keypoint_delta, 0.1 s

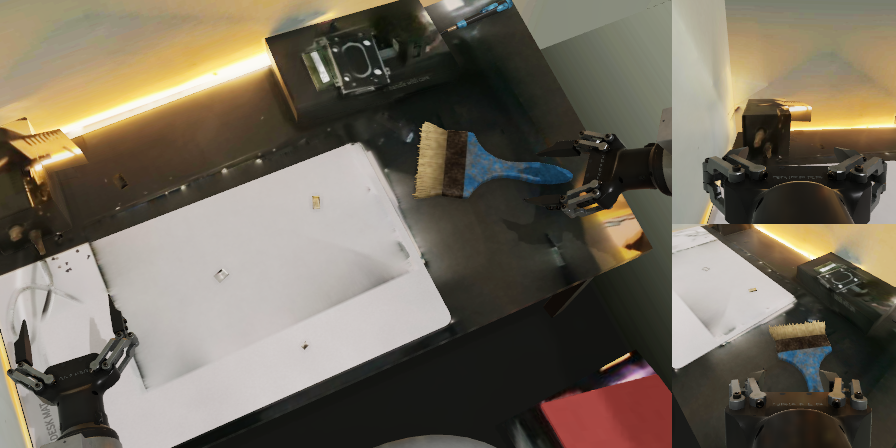R 263 999 457, -67 70 24, 30 -4 95, 66. L -324 974 274, -30 25 92, 95 -1 31, 102. Camera 1090, 0 93 36, 100 0 0

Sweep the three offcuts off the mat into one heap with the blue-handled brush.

R517497524513507492501510481
